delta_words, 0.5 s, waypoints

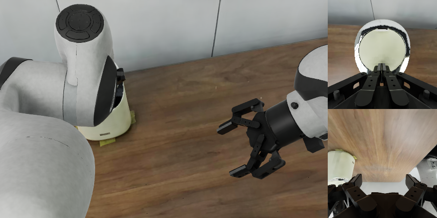R 124 825 380, -75 64 -16, 20 0 -98, 85. L -143 838 528, -7 97 25, 97 0 25, 2. Camera 1006, 0 87 50, 100 0 0

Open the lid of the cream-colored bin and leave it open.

R right 0 tipaway 0 open 1 L down 12 away 4 tipaway 0 close 1
